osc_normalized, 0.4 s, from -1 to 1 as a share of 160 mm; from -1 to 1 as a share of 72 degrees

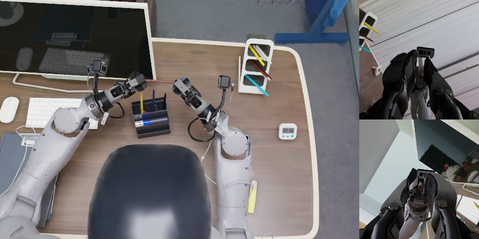R 519 -28 366, 63 70 35, 50 -2 -86, 25. L 528 83 364, 49 -85 21, -38 2 93, 7. Camera 52 -50 1263, 36 1 -93, 3 -100 0

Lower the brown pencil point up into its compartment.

[-0.179, -0.227, -0.143, -0.118, -0.040, 0.003, 0.58, -0.013, 0.087, -0.008, 0.123, -0.014, -0.007, 1.00]
